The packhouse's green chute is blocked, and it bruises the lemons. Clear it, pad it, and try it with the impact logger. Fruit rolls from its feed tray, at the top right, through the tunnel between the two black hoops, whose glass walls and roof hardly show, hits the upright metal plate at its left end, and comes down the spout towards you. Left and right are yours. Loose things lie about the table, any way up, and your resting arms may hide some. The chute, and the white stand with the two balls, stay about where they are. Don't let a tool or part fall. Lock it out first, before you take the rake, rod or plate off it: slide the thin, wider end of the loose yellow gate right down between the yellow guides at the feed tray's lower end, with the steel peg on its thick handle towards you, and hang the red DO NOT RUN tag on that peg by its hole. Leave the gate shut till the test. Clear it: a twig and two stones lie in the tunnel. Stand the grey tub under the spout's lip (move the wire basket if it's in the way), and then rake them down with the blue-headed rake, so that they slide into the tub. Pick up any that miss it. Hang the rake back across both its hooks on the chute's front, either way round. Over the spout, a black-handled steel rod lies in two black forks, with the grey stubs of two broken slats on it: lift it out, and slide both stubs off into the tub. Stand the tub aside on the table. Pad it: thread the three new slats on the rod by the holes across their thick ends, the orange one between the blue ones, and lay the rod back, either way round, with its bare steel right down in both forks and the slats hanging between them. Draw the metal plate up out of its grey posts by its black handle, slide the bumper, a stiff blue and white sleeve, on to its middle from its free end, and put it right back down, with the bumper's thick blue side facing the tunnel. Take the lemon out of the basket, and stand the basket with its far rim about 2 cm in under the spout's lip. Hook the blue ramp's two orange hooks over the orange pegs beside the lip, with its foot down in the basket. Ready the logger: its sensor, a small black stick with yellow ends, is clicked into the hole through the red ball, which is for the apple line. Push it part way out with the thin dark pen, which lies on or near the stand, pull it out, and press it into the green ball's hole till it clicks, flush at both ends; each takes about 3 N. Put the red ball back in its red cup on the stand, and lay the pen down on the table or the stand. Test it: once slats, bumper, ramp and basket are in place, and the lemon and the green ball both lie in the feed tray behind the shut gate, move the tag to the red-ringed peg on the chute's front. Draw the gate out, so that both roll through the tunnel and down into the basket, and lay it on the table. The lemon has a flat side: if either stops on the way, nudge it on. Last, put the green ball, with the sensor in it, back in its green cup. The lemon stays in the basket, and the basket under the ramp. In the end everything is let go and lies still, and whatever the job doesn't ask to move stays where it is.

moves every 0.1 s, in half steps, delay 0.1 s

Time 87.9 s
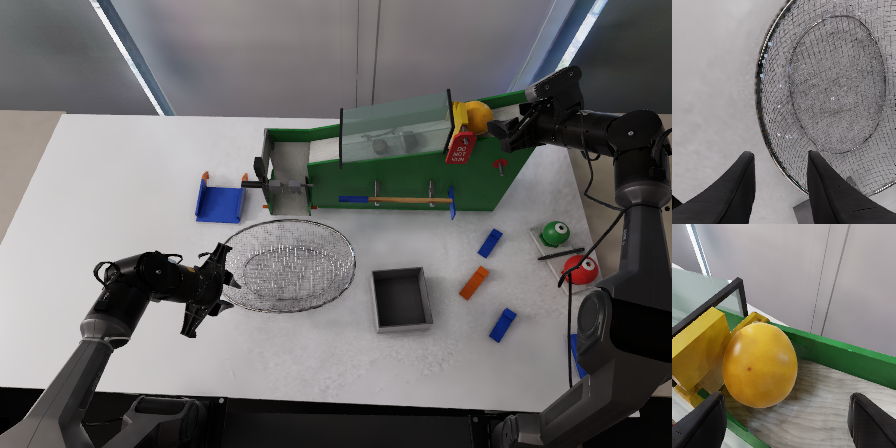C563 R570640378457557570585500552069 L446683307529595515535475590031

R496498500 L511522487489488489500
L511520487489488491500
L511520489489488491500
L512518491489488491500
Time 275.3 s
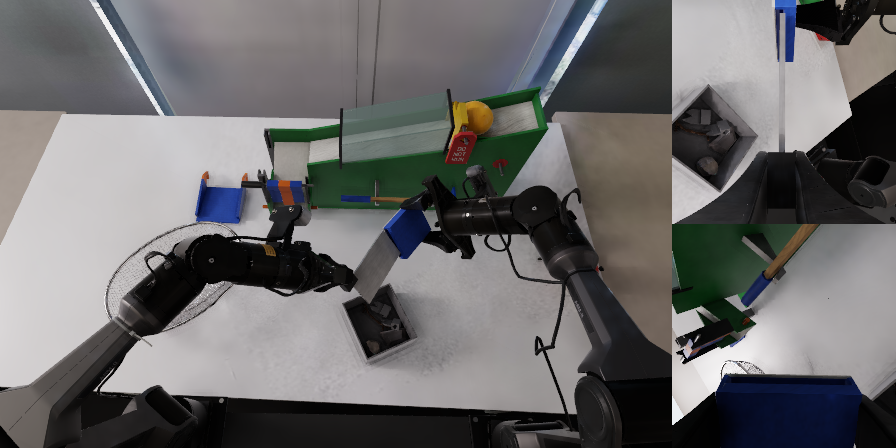C563 R529664337436570532548568445070 L500649302575565514565432465014

R496492494
R496492496
R496492496
R496492496
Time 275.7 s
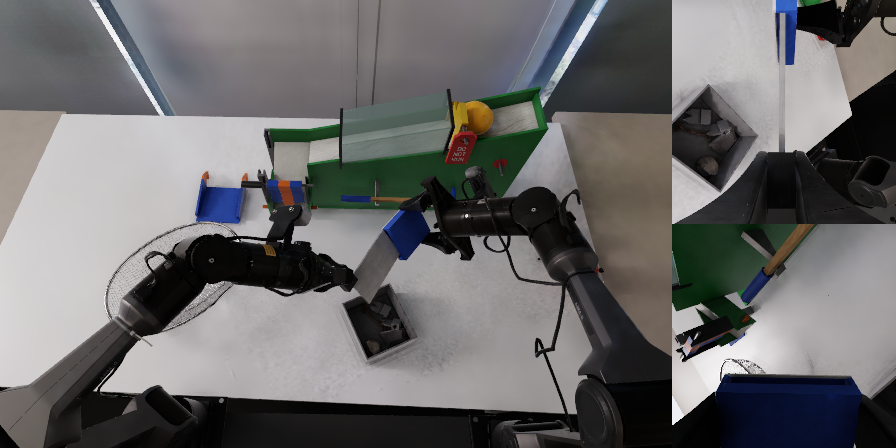C563 R529664337436570532548568445070 L500649302575565514565432465014

R498494498
hold
hold
hold
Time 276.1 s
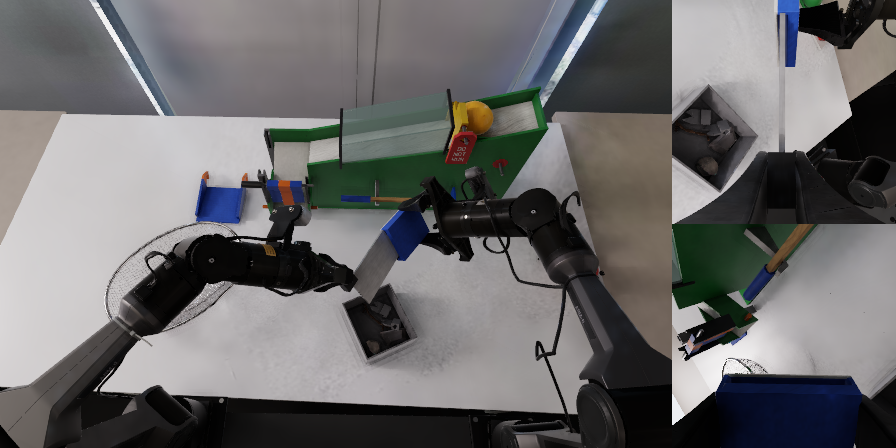C563 R529663337436570532548569445070 L500649302575565514565432465014

hold
R496496502502498500490
R492492506
R488486505508490498490
R484482503516484493490
R480484495517480491490
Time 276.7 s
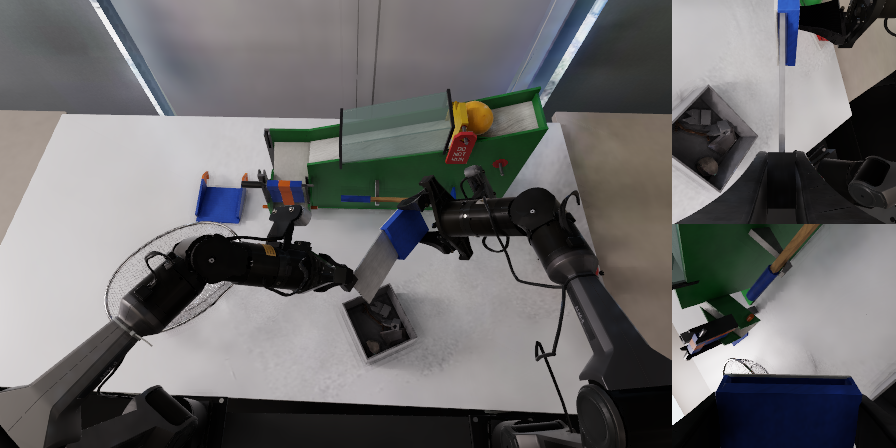C563 R528662337436570533550570448070 L500649302575565514565432465014

R479486487517480491490
R476488475514486493490
R472490464510490495490
R467494452506494498490
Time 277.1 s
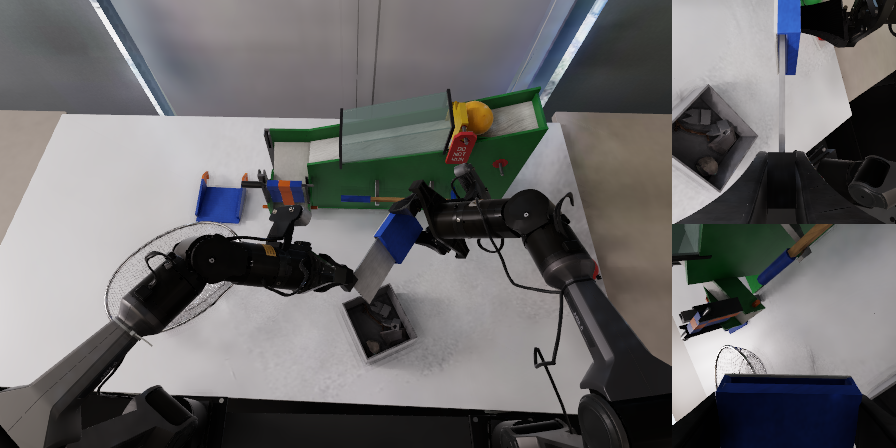C563 R523660333436570533556571458070 L500649302575565514565432465014

R465496444
R476498461
R480498467
R480500469
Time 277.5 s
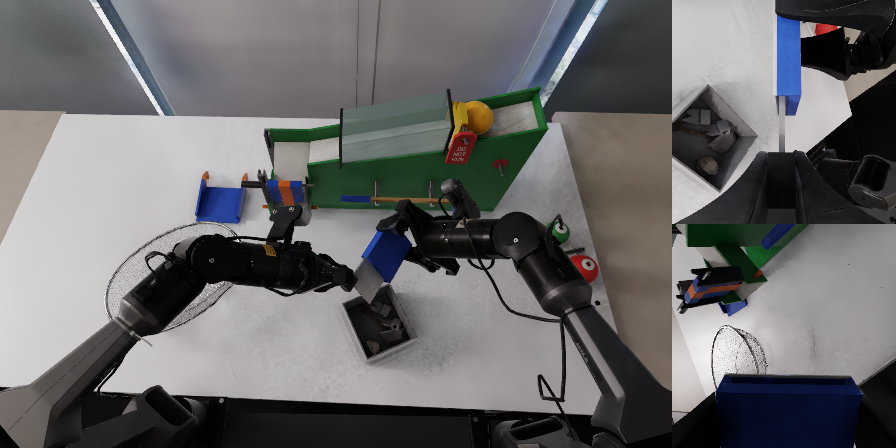C563 R518659325436570532557571460070 L500649302575565514565432465014

R480500469
R485500477
R489500483
R491500485
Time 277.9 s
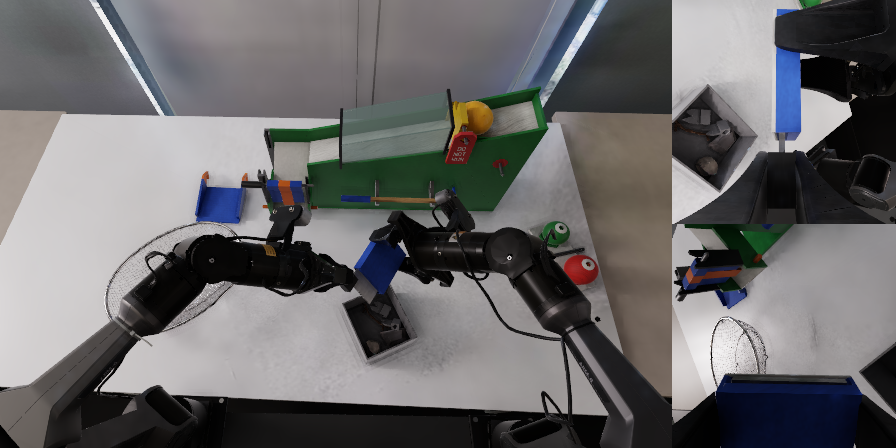C563 R515659321436570532557571460070 L500649302575565514565432465014

R491500485
R491500487
R491500488
R491500488
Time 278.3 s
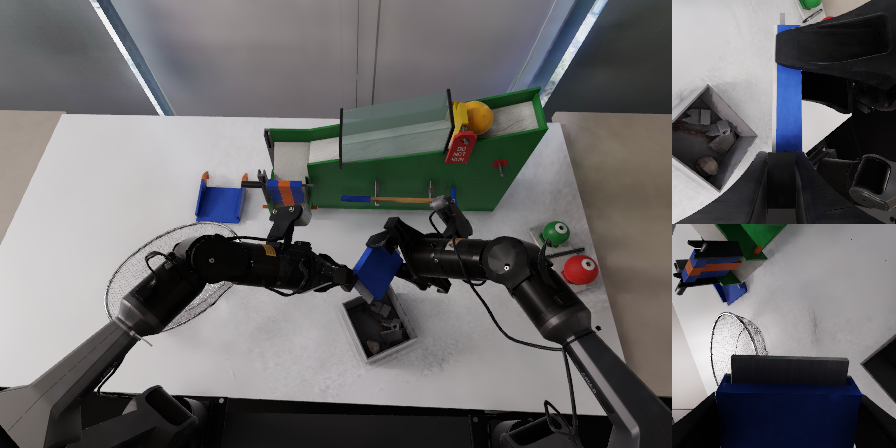C563 R514659318436570533557571460070 L500649302575565514565432465014

R491502487
R489502485
R489500487
R489500489 L500498504
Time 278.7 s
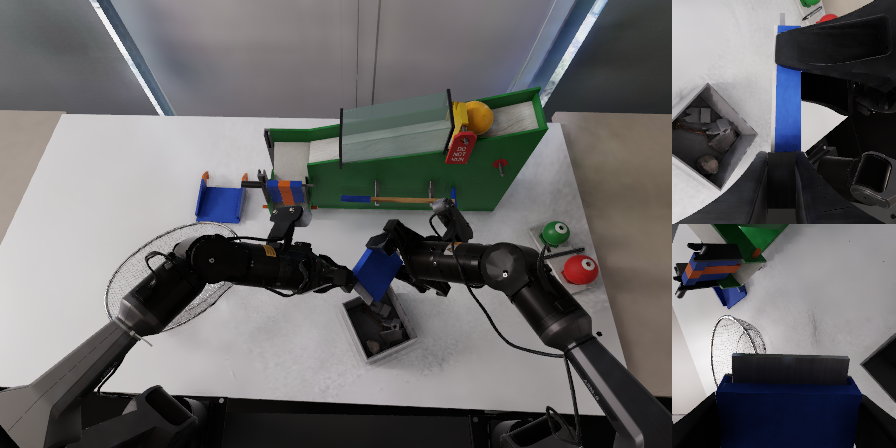C563 R514659318437570535557571459070 L500649302575565513565433465014

R489500489498496500514 L500498504
R489500489498494500514 L500498504
R491500488498496500509
R498500496
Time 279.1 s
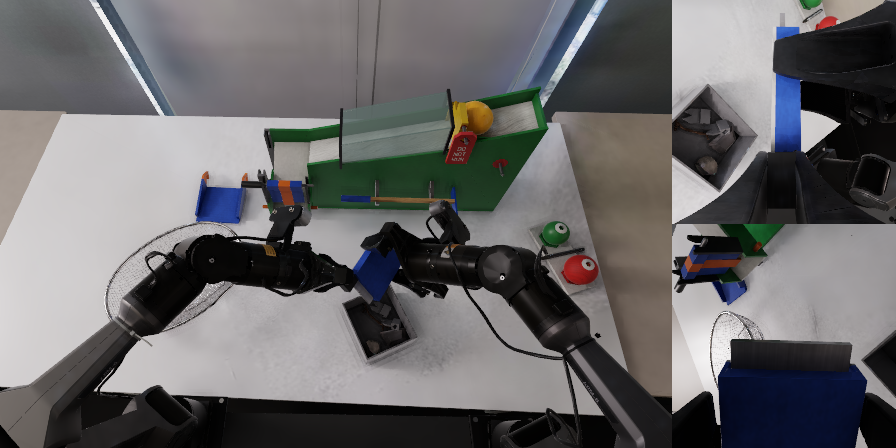C563 R513659316437570533557571460082 L500649302575565514565432466014

hold
hold
hold
hold
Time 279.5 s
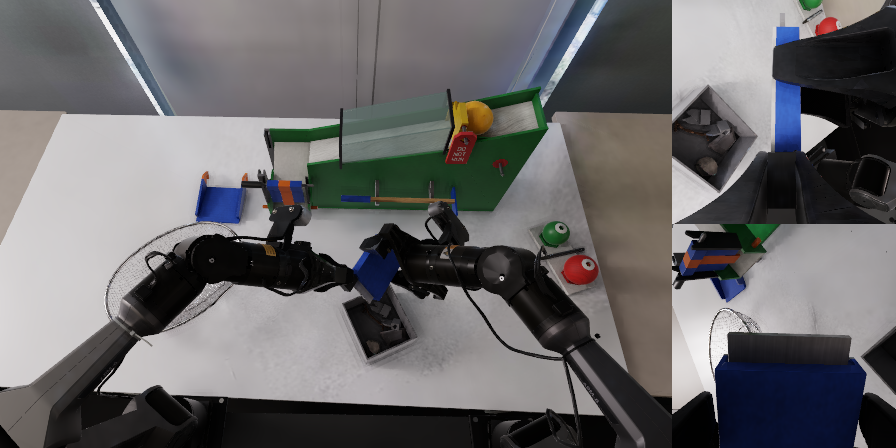C563 R512659316437570533557571460082 L500649302575565514565432466014

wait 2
R516484495
R531468488
R543456481
R547452481
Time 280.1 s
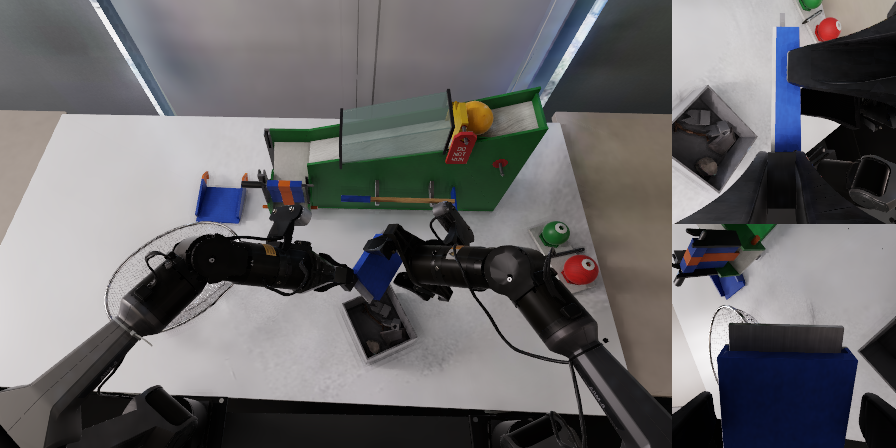C563 R516655314436570532557571459082 L500649302575565514565432465014

R533468486
R518484495
R508494502 L487494525506496506490
R504498504 L473488554513490511490
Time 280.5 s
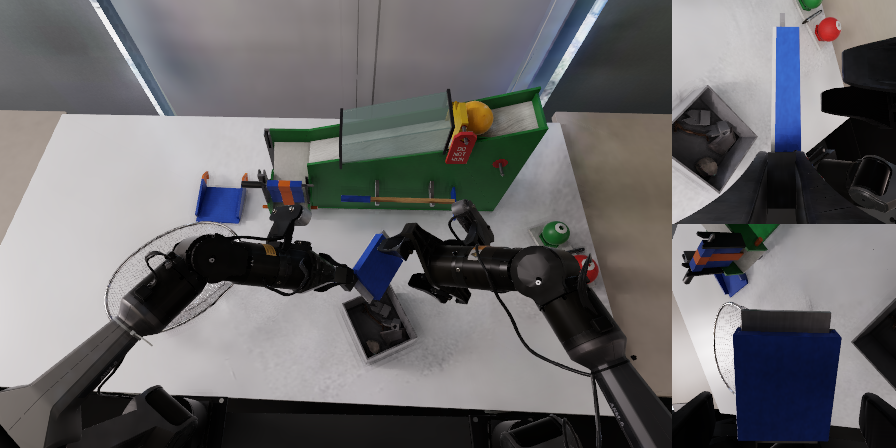C563 R519651312436570532557571459082 L500648303575565514565433465014

R504498504 L464484574515486517490
R504498504 L470490560511488513490
R504498504 L465490558511486515490
R502496504 L460488563511486515490
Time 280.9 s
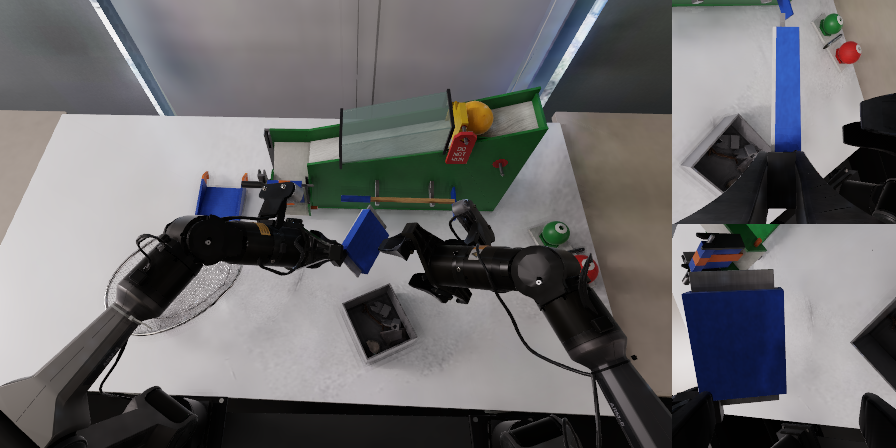C563 R520651312436570532557571459082 L495646313568569524572441463014

L454484573515482517490
L465488554511486513490
L463490554509486513490
L458492561509484515490
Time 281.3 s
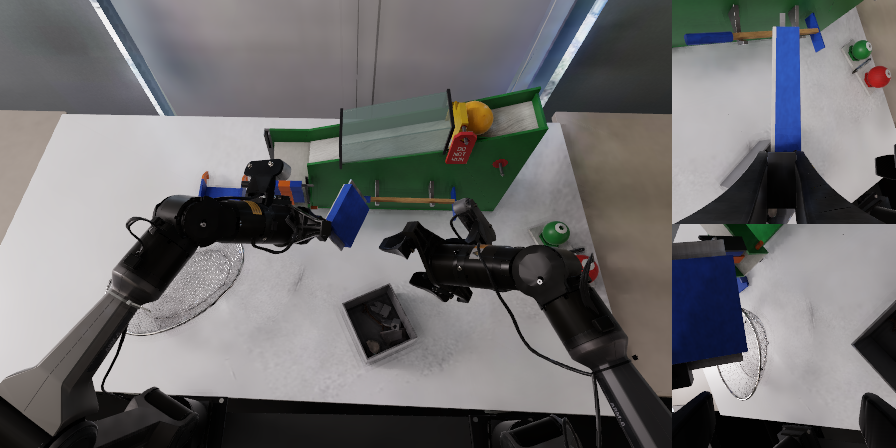C563 R520651312436570533557571459082 L489644323560572534579450465014

L448490573511482519490
L461492554509484515490
L459496555509484515490
L454500561507482518490
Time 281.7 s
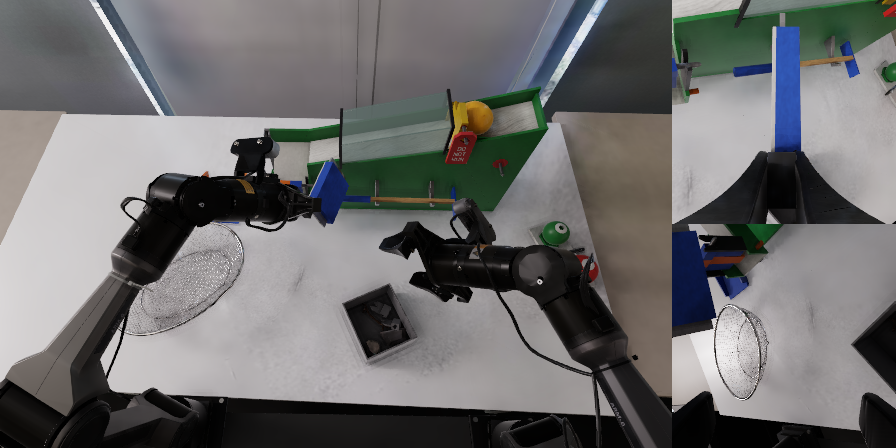C563 R520651312436570533557571459082 L483643333550575542586460469014

L448500571507482520490
L459500555507484516490
L459504555505484516490
L456508561505482520490
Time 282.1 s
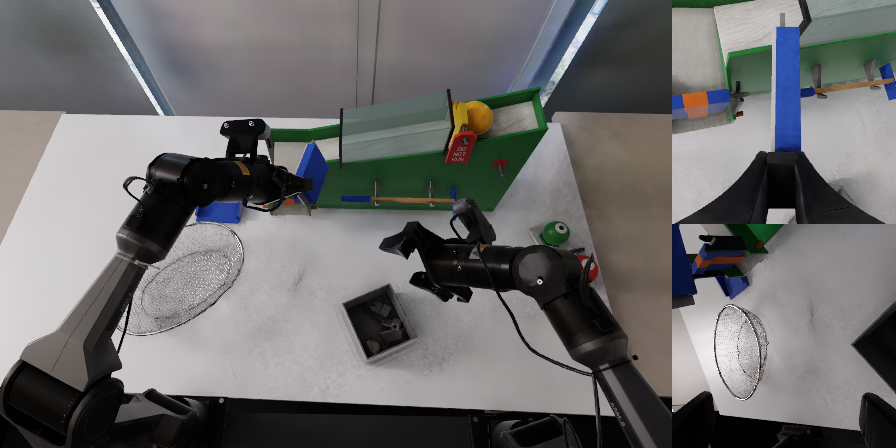C563 R520651313436570533557571459082 L476643343539578548592470474014

L450510573505482522490
L459508555505484516490
L457512555503484518490
L453514559503484520490
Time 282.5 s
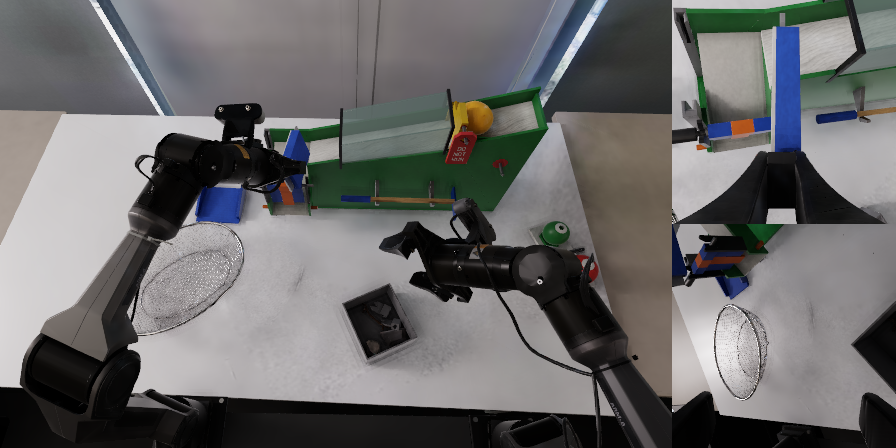C563 R520651313436570533557571459082 L470646352527581552596480481014

L452516565503482522490
L457514551505484518490
L460510542505486514490
L464506538505488512490
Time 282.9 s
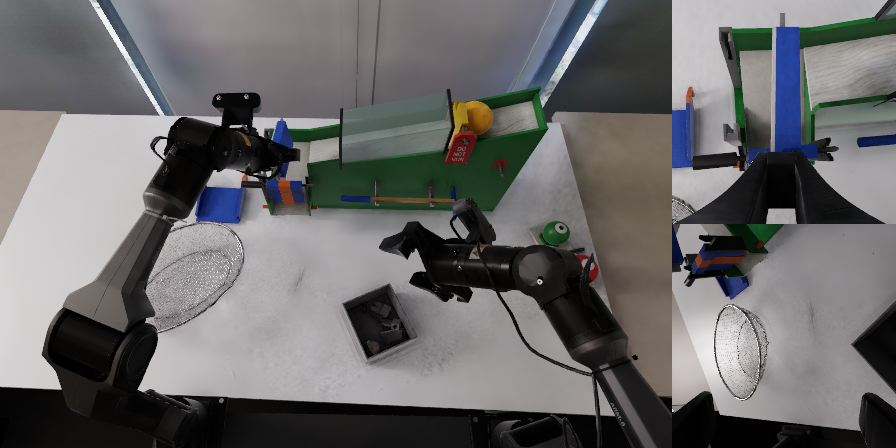C563 R520651313436570533557571459082 L464650362513583554599492488014

L466504536505488512490
L470504532505488510490
L475502526502490508490
L479500521502492506490
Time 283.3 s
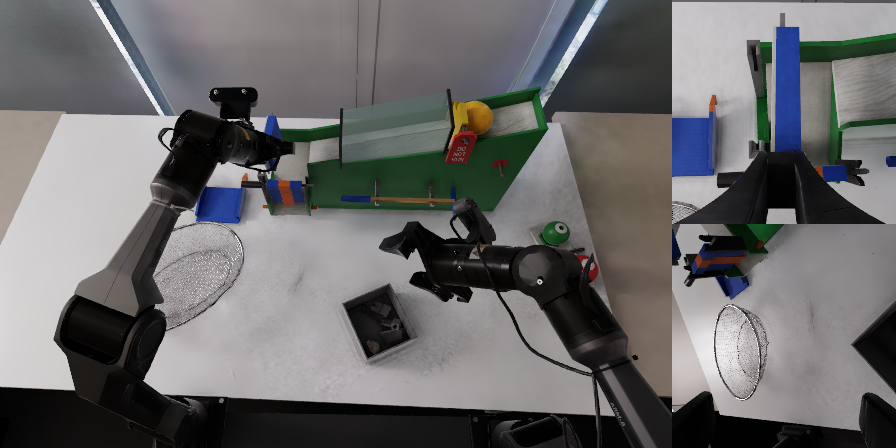C563 R520651313436570533557571459082 L460651366507583555600497492014

L481498517504492506490
L481498517504492506490
L481498517504492506490
L481498517504494506490
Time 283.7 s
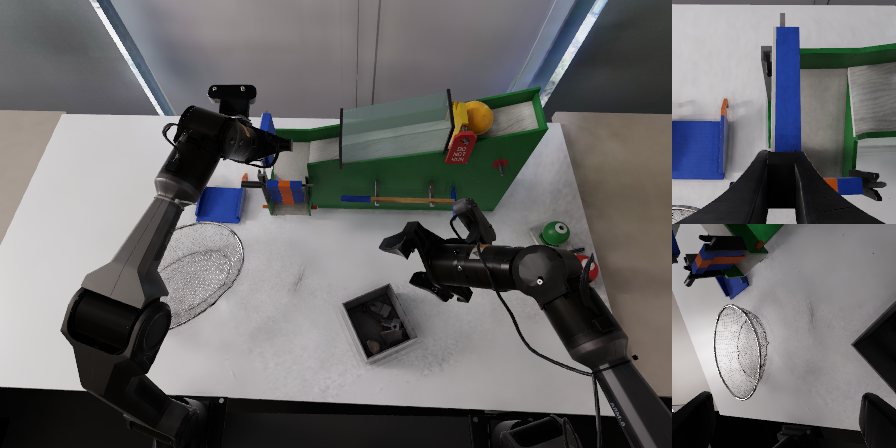C563 R520651313436570533557571459082 L458652369503583555600500494014

L485498513502494504490
L488496507502496502490
L492494504
L492492502
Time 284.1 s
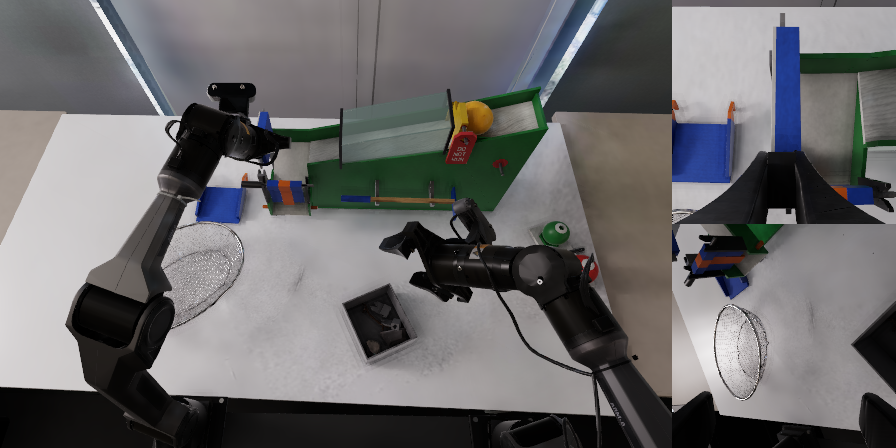C563 R520651313436570533557571459082 L457653370502583555600502495014

L494492502
L494494502
L494494502
L496494502
L498494502
L500494502
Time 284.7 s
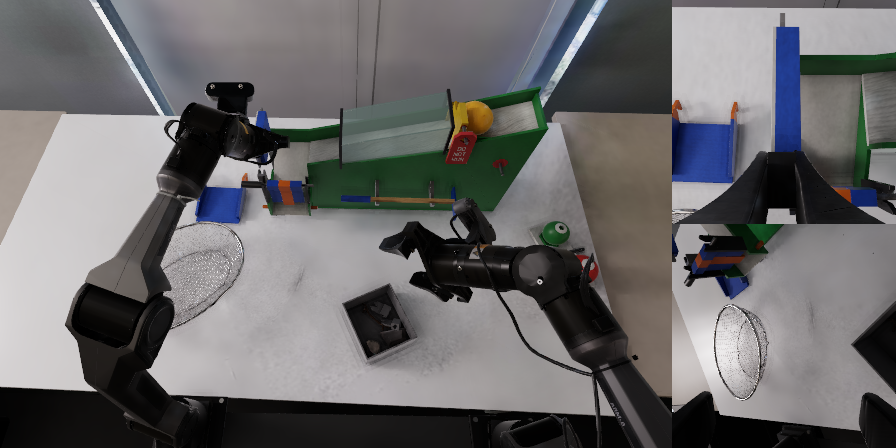C563 R520651313436570533557571459082 L456653370501583555600502496014

L500496500
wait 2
L500496502504500500490
L498496502
hold
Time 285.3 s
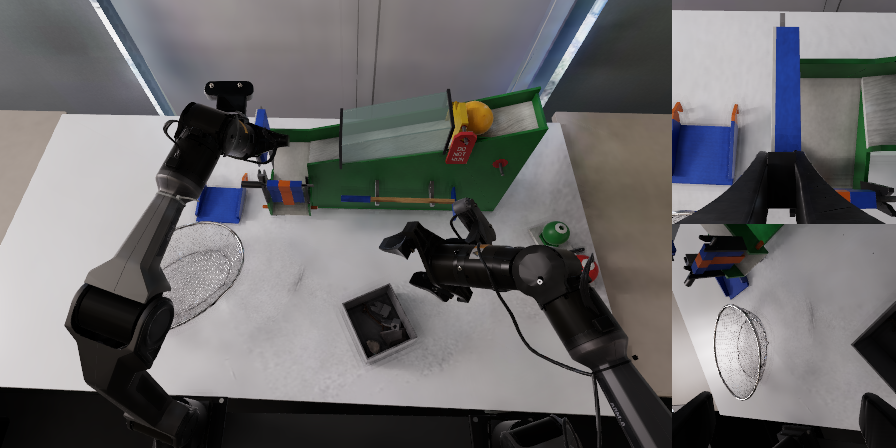C563 R520651313436570533557571459082 L456651371501582557600502496014

L498504500
L498508498
L500508498
L500506498
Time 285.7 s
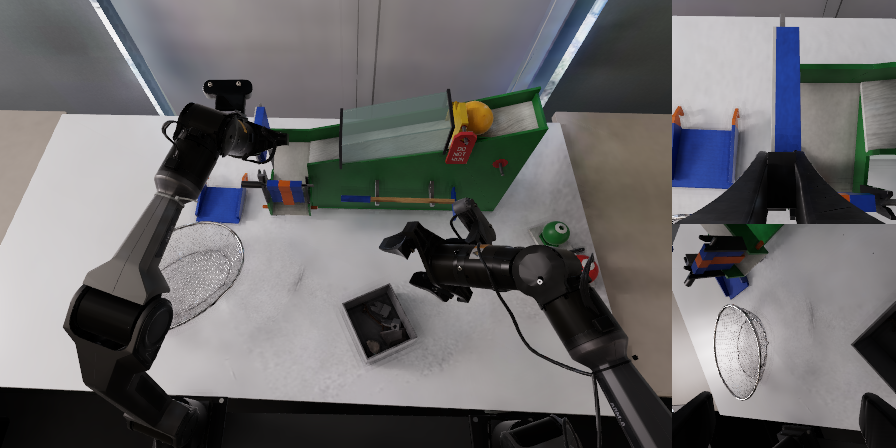C563 R520651313436570533557571459082 L456651371501582557600502496014

hold
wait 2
L502510500
L504518500
L504524500
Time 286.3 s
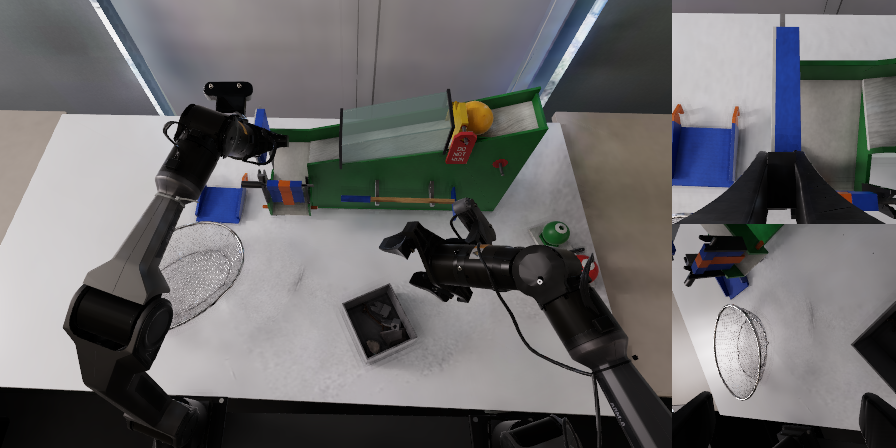C563 R520651313436570533557571459082 L456654370500582557600502496014

L504524500
L504522500
L504518500
L502514502
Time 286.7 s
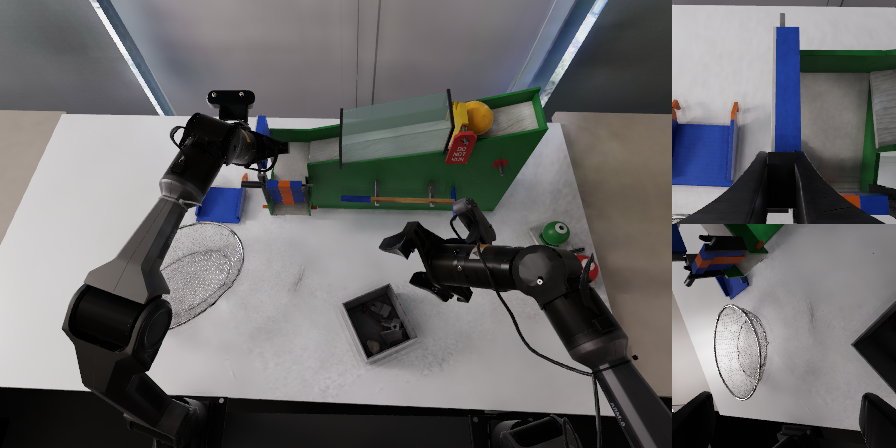C563 R520651313436570533557571459082 L456658370500582557600502497014

L502514502
L502518500
L502522500
L502520500
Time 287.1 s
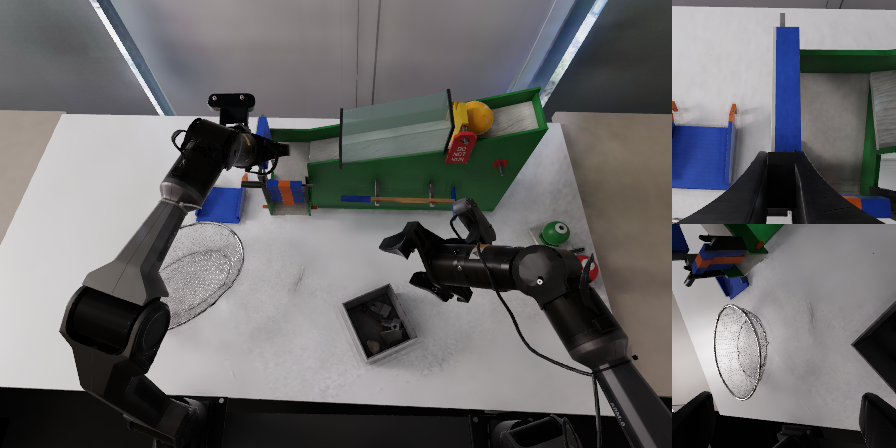C563 R520651313436570533557571459082 L456658370501581558600501497014

L502518500
L504518500
L502518500
L502516500
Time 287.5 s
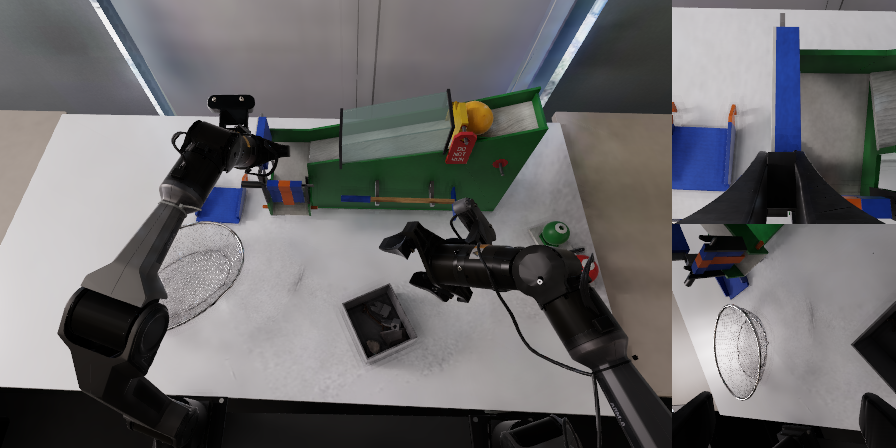C563 R520651313436570533557571459082 L456658370501581559600501497014

L502516502
L502514502
L502514500
L502512500
L502512500
L502512500
L500512500
L500510500
L502510500
L502510500
L500510500
L500510500
L500510502
L502500500
L502488500
L498478500
L496468500
L500460498
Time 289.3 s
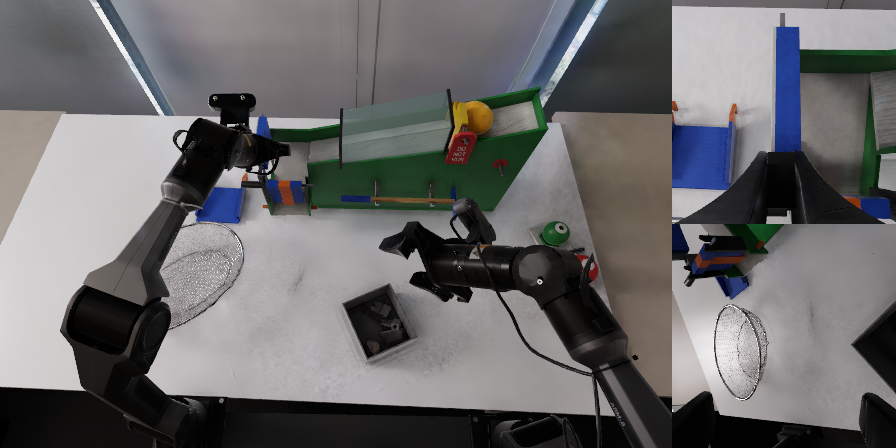C563 R520651313436570533557571459082 L456658371500582557600502497014

L506450496498502500490
L504454494
L502458494
L502460494
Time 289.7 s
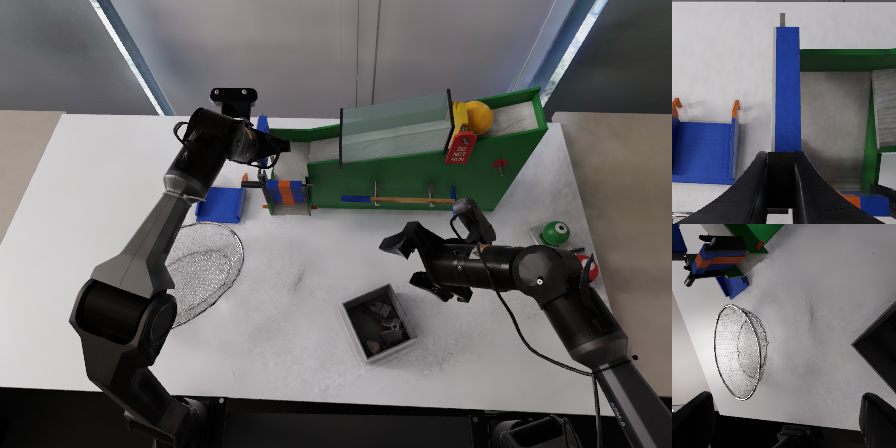C563 R520651313436570533557571459082 L456657371499584554600504497014

L502460494506500498490
L502462494506500498490
L504462494506500496490
L504464494506500498490
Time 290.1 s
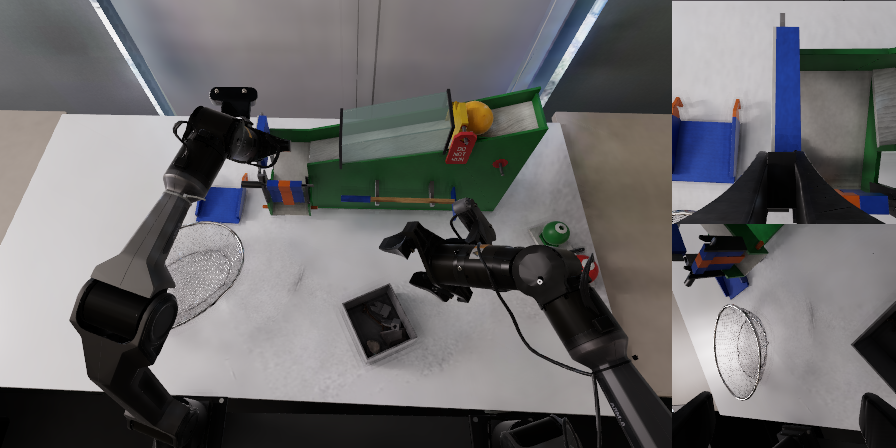C563 R520651313436570533557571459082 L456656371498584554600504497014

L502470496506500498490
L502480496
L502490498
hold
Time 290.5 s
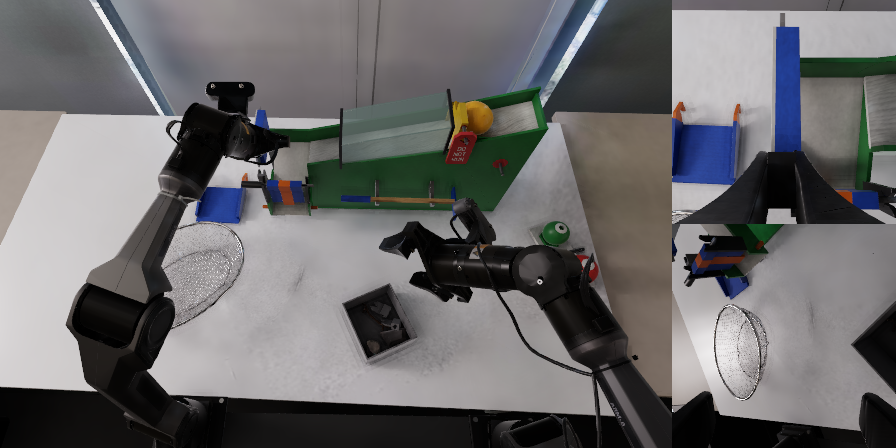C563 R520651313436570533557571459082 L456652370499583556600503497014

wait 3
L496510502
L492518504498500498490
L494526502
L500530502
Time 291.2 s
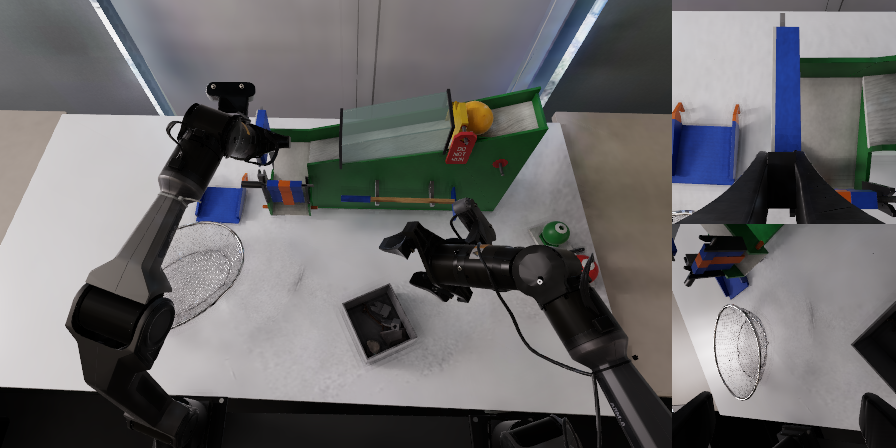C563 R520651313436570533557571459082 L457653370500583556600503496014

L498530502
L498526502
L498524502
L498522502
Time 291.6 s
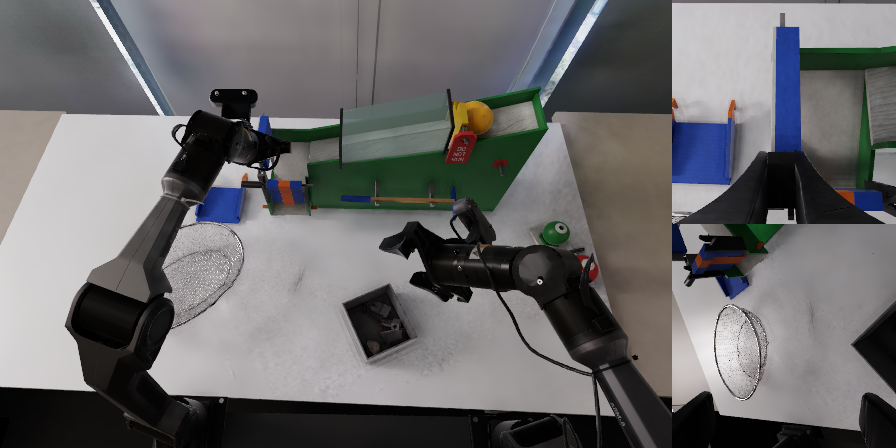C563 R520651313436570533557571459082 L457657370501583556600502496014

L496522502
L494526500
L494526500
L494524500
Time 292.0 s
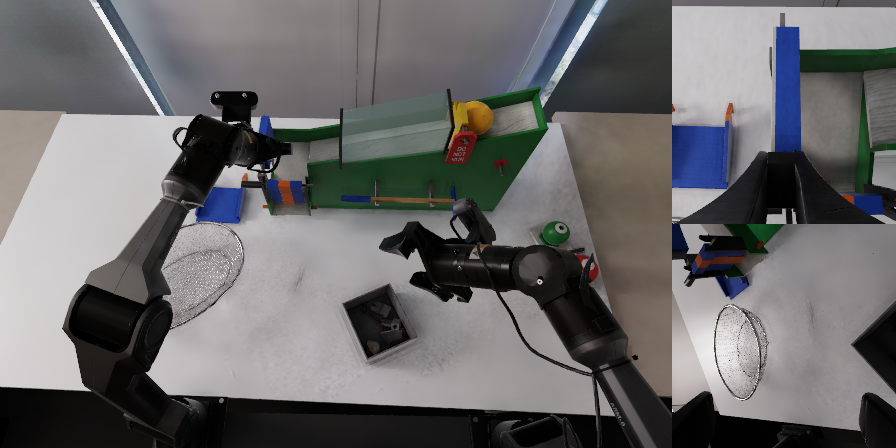C563 R520651313436570533557571459082 L457657370501582557600501495014

L494524500
L494524500
L494524500
L494524500
L496522498
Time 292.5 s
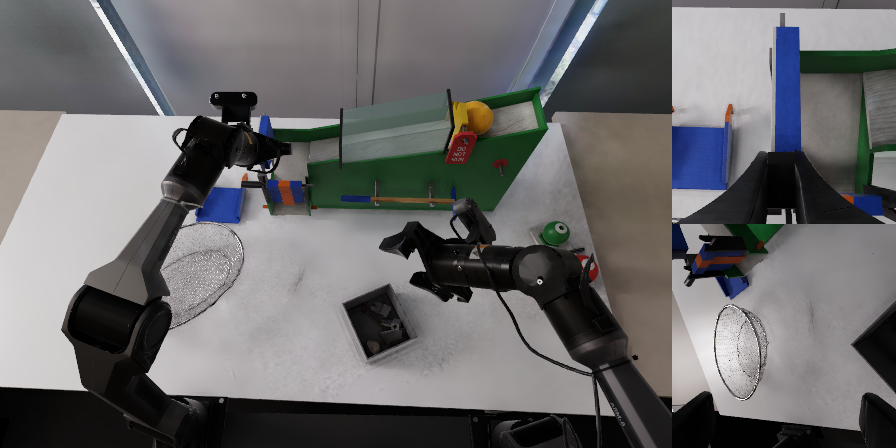C563 R520651313436570533557571459082 L457657370502582558600501496014

L496522498
L496520498
L496520498
L496518498
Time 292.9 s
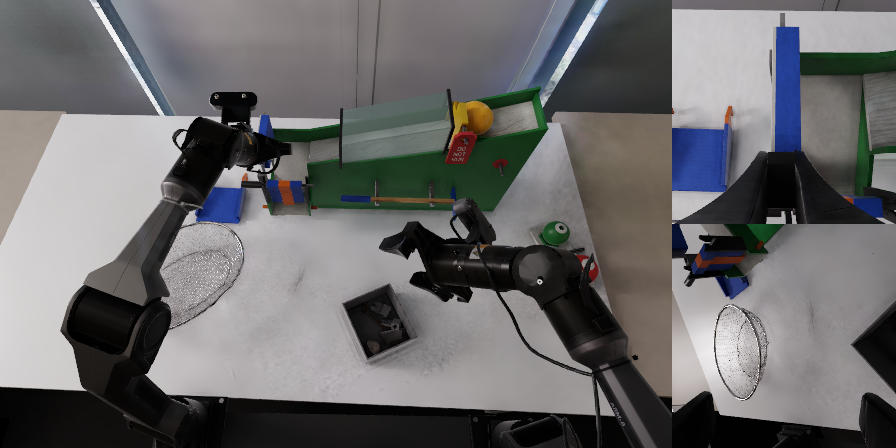C563 R520651313436570533557571460082 L457657371502581559600501496014

L496518498
L496518498
L496516498
L496518498
L496518498
L496516498
L496518496
L496518496
L496516498
L496516498
L496506496
L498496496
L498484496
L498474496
L498466494
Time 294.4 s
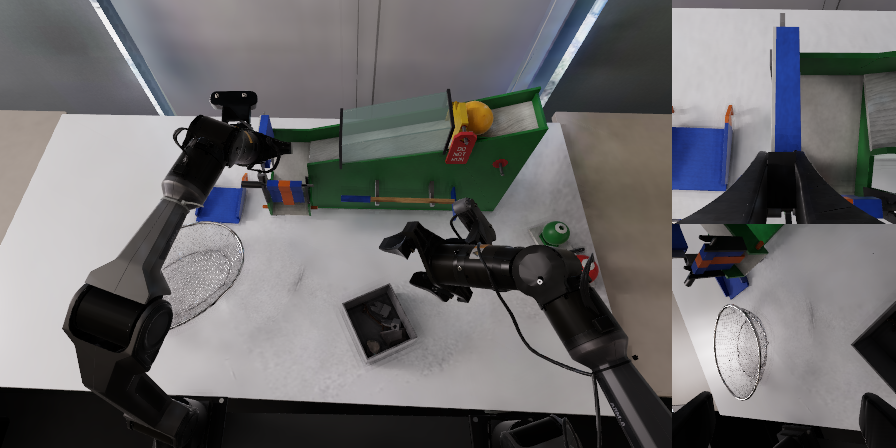C563 R520651313436570533557571460082 L457657371501582557600501496014

L498454492498500504490
L500456492
L502458496
L502456498508502498490
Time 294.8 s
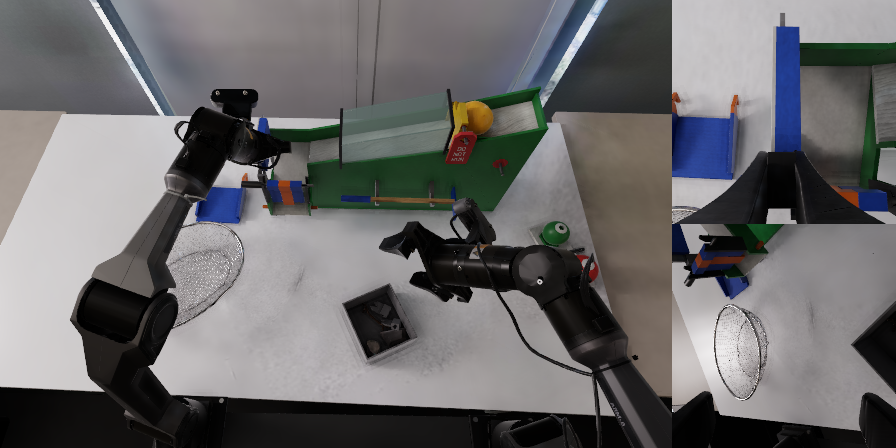C563 R520651313436570533557571460082 L456657370499585553600504497014

L502456498508502498490
L502456498508502498490
L504456498508502498490
L504460500508502498490
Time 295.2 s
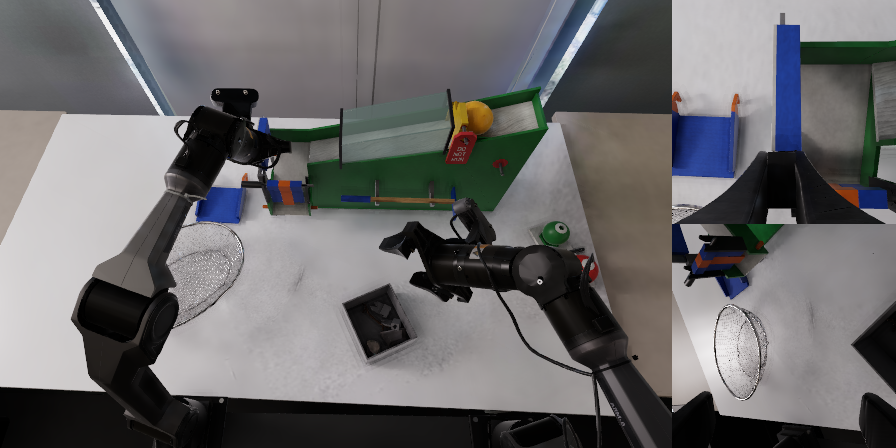C563 R520651313436570533557571460082 L456656370498585552600504496014

L504466502508500498490
L502474502508500498490
L502486502
L500494502
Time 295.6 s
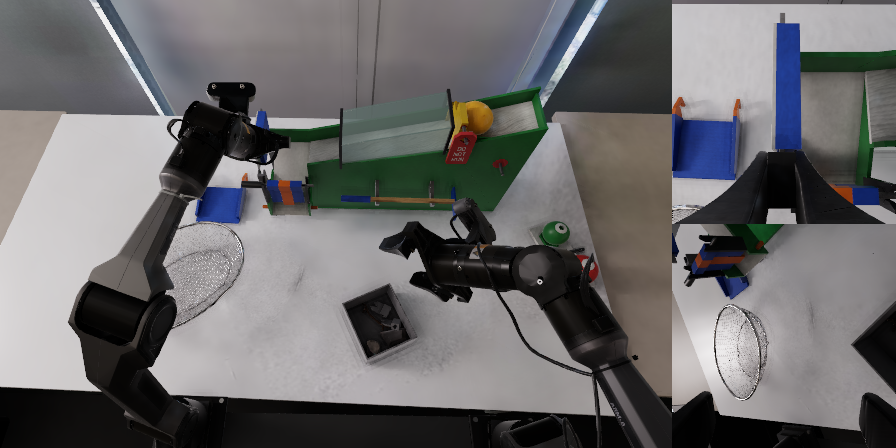C563 R520651313436570533557571460082 L456652370499584555600503497014

L502500504
L502500504
hold
hold
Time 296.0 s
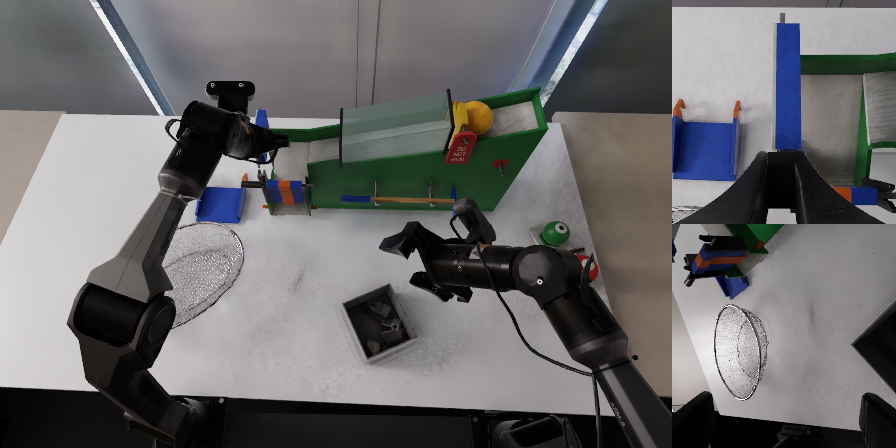C563 R520651313436570533557571460082 L456652370499583555600503496014

hold
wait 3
L496502502500500498490
L492502502
L492502502
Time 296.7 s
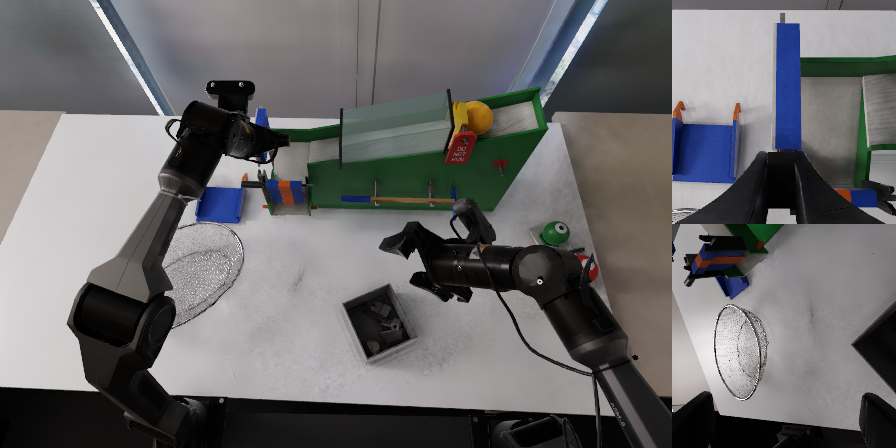C563 R520651313436570533557571460082 L457652370500583556600503496014

L496504500
L496504498
L498504498
L498504498
L498504498
